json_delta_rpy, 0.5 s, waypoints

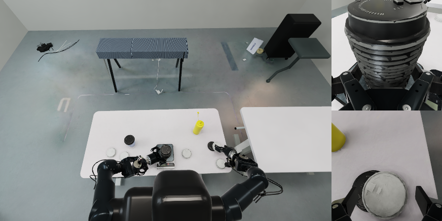R 402 -457 45, 63 22 -75, 2 -96 -26, 86. L 349 -10 66, 45 -78 -43, -87 -49 0, 84. Camera 56 4 1252, 49 -1 -87, -2 -100 1

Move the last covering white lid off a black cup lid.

{"right": {"position": {"x": 8.2, "y": 6.0, "z": -18.1}, "rotation": {"roll": 0.0, "pitch": -0.4, "yaw": 0.2}, "grip": 1.00}, "left": {"rotation": {"roll": 0.7, "pitch": 0.4, "yaw": 0.4}, "grip": 0.89}}
